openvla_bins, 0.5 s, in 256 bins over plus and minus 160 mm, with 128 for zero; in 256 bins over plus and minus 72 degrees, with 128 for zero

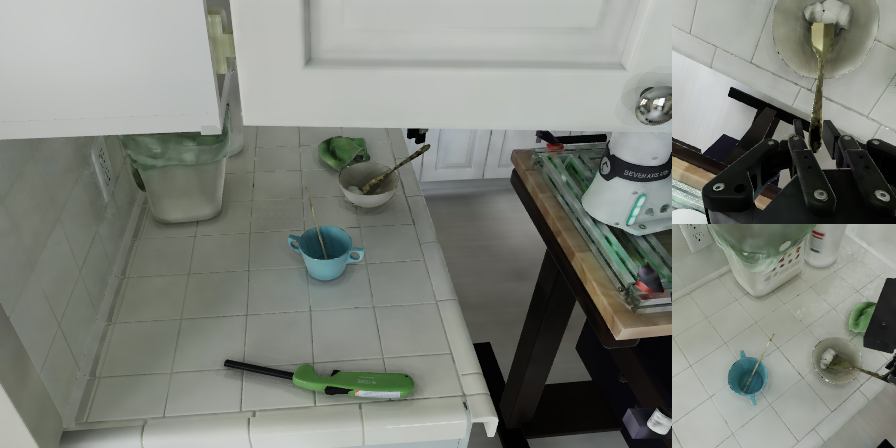R 167 -185 1191, 3 84 55, -48 -47 74, 26. Camera 740, 0 -78 -62

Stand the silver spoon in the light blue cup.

134 127 135 125 133 130 75
